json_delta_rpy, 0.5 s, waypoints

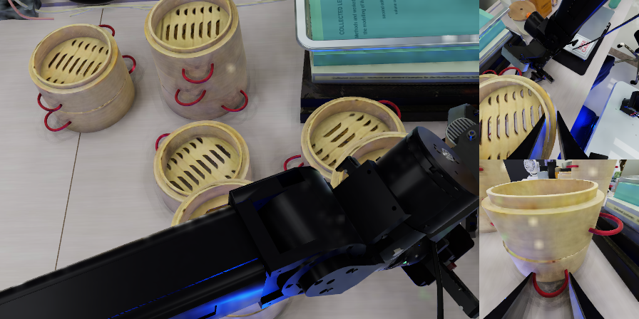R 386 -150 23, 18 94 -28, 98 -19 -2, 41. L 234 -133 187, 36 -54 -76, -84 -55 0, 14. Camera 1 0 725, 50 10 -86, 3 -100 -9

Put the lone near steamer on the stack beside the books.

{"right": {"position": {"x": 0.4, "y": -0.3, "z": 0.7}, "rotation": {"roll": 0.1, "pitch": 0.0, "yaw": 0.0}, "grip": 0.38}, "left": {"position": {"x": 73.6, "y": 17.4, "z": -4.5}, "rotation": {"roll": 0.9, "pitch": 0.7, "yaw": -1.1}, "grip": 0.00}}
